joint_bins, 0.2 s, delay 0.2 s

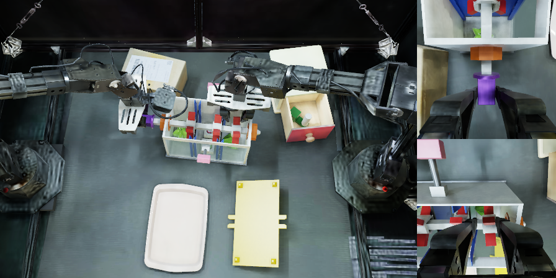R joints -21 9 10 2 71 76, 127 -98 129, -1 1 -100, -12 -99 -1, 27. L joints 25 -2 28 -6 53 34, 134 144 108, -1 -20 -98, -99 12 -1, 24. Camera -308 -24 1066, 37 0 -93, 0 -100 0

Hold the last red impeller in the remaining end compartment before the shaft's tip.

128 125 121 128 138 128 107 127 131 124 128 129 126 162
